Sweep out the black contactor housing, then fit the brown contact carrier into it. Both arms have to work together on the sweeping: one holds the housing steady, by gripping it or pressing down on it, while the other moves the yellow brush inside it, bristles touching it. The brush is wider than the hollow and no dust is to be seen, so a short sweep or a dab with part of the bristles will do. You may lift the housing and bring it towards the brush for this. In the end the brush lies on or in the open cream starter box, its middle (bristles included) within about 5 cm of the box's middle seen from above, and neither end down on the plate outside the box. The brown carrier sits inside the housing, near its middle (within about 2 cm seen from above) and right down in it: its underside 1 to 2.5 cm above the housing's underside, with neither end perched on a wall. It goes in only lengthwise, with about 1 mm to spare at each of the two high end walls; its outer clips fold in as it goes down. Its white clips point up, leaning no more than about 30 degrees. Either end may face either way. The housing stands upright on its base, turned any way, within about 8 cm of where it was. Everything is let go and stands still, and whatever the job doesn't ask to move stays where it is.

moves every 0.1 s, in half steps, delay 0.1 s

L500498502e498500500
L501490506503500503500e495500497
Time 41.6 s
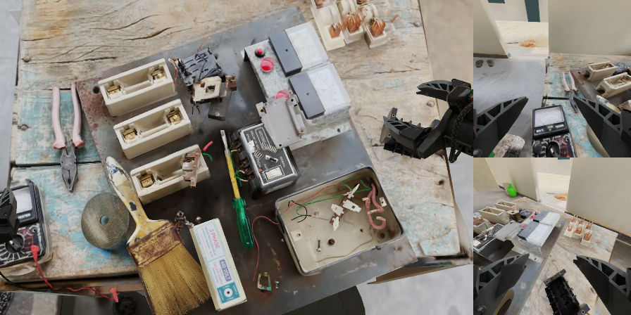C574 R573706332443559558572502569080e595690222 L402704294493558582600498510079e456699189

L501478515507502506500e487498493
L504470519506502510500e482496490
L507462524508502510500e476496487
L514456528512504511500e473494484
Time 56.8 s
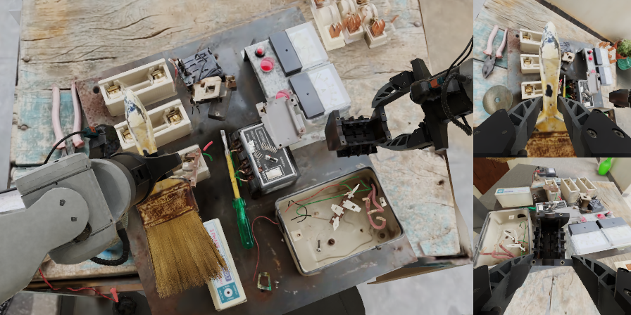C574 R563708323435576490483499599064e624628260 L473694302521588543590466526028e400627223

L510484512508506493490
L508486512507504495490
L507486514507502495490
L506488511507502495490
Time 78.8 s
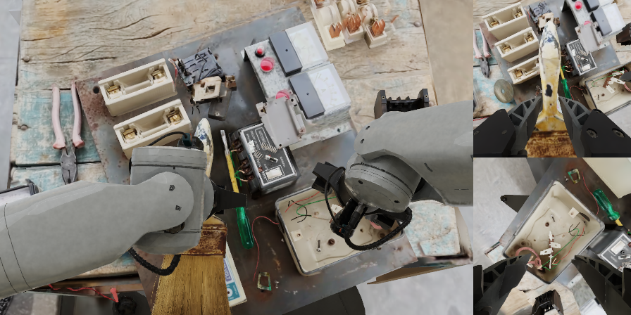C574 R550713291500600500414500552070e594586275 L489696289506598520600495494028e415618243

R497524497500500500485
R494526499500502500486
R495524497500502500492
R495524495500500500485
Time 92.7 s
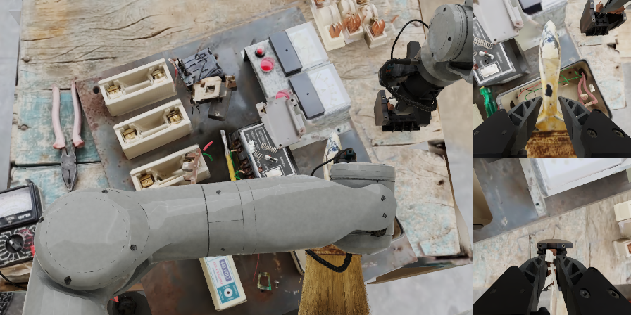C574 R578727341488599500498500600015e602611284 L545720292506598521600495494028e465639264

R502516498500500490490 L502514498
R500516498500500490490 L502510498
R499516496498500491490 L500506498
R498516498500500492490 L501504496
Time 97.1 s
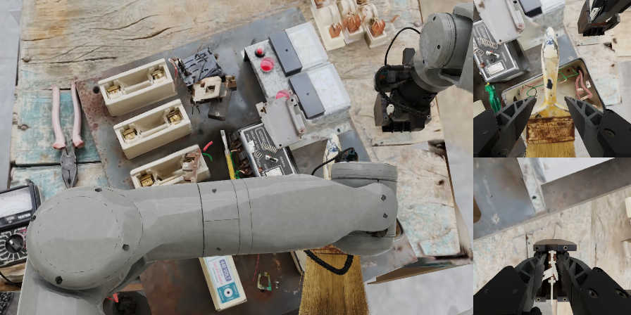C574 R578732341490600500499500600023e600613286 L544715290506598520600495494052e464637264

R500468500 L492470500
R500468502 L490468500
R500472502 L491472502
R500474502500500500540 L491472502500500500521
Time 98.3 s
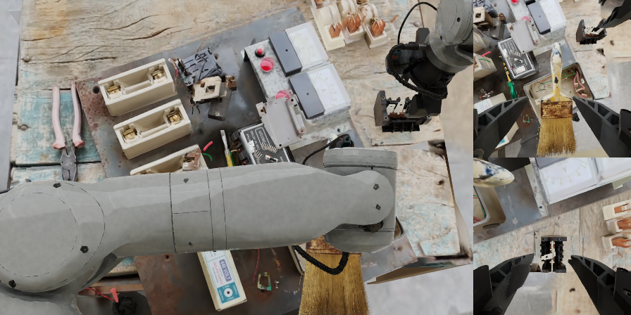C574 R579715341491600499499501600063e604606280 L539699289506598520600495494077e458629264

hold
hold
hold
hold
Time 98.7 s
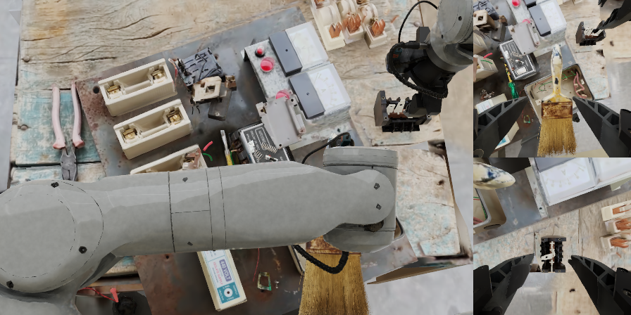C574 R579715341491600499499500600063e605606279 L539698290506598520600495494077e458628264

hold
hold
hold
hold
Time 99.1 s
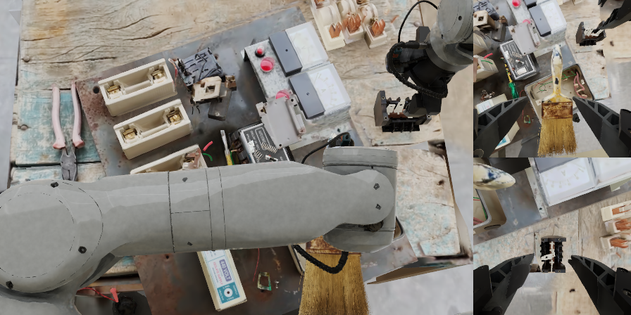C574 R578715341490600499499500600063e605606279 L539698290506598520600495494077e458627264

hold
hold
hold
hold
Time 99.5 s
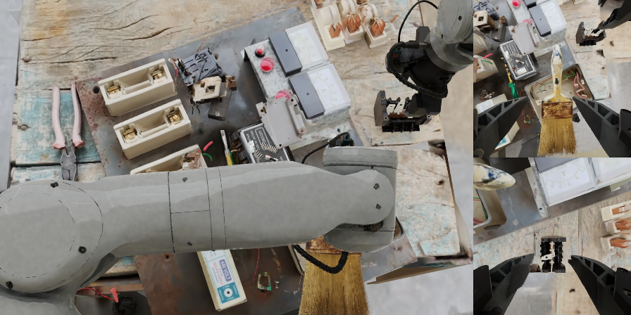C574 R578715341490600499499500600063e605606279 L539698290506598520600495494077e458627264

done
